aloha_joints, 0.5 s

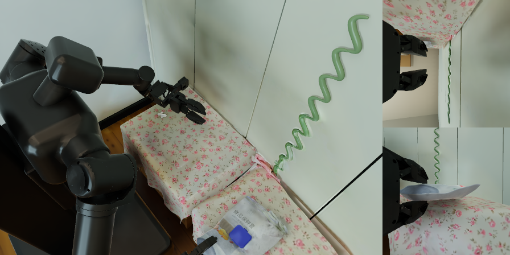R joints 37 -27 6 -69 -123 2 62, 214 -429 25, 99 -11 -2, -2 0 -100, 48. L joints -41 27 -55 -59 115 46 -30, 483 -54 199, 25 -97 0, 0 0 100, 41. Camera -26 -575 1174, 37 43 -82, 76 -65 0
[-0.719, 0.464, -0.966, -1.024, 2.009, 0.808, -0.521, 0.50, 0.641, -0.470, 0.109, -1.210, -2.151, 0.032, 1.089, 0.59]

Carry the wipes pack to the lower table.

[-0.719, 0.464, -0.966, -1.024, 2.009, 0.808, -0.522, 0.51, 0.568, -0.460, 0.118, -1.073, -2.144, 0.083, 1.137, 0.07]
